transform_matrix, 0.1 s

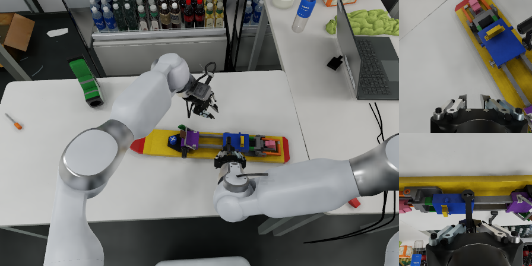R 535 -67 105, 80 -7 -60, 8 100 0, 11. L 678 -33 71, 8 -44 -90, -82 49 -31, 25. Camera 168 37 896, 47 -1 -88, -3 -100 0
right matrix: -0.597 0.084 0.798 0.535 0.050 0.996 -0.068 -0.067 -0.801 -0.001 -0.599 0.105; gripper: 0.011
left matrix: -0.573 -0.816 0.080 0.678 -0.756 0.488 -0.435 -0.033 0.316 -0.310 -0.897 0.071; gripper: 0.025

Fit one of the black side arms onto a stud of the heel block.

right matrix: -0.593 0.088 0.800 0.539 0.053 0.996 -0.070 -0.069 -0.803 0.001 -0.596 0.105; gripper: 0.000
left matrix: -0.573 -0.816 0.081 0.678 -0.756 0.488 -0.436 -0.033 0.316 -0.311 -0.896 0.071; gripper: 0.026
